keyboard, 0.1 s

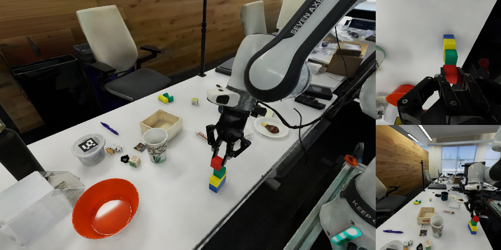R 91 444 389, -23 93 -29, 79 1 -61, 30. Camera 572, -1 63 78, 100 1 0

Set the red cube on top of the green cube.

> x30
